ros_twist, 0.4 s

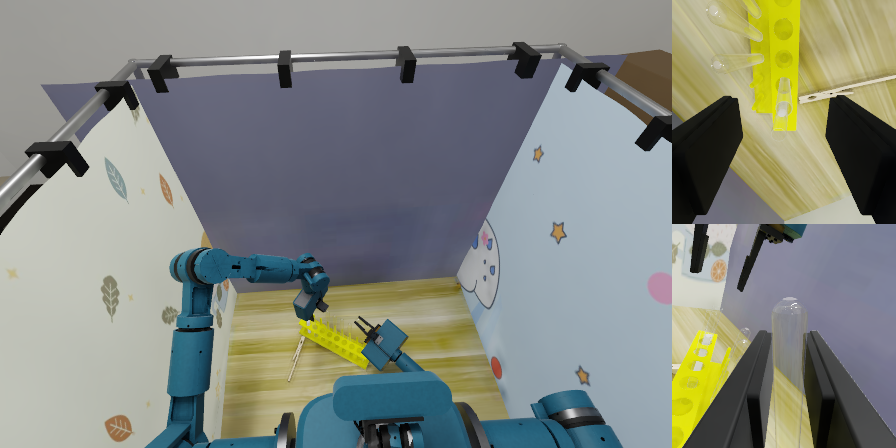R 426 -22 217, 76 66 0, 59 -68 43, 15. L 471 135 220, -1 -2 -100, -85 53 -1, 44. Camera -77 71 1258, 68 -3 -73, -5 -100 -2

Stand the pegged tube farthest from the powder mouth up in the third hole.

right_twist: {linear: {x: 0.000, y: 0.000, z: 0.000}, angular: {x: -0.79, y: -0.68, z: 0.00}}
right_gripper: {position: 0.009}
left_twist: {linear: {x: -0.011, y: -0.018, z: 0.041}, angular: {x: 0.00, y: 0.00, z: 0.00}}
left_gripper: {position: 0.044}
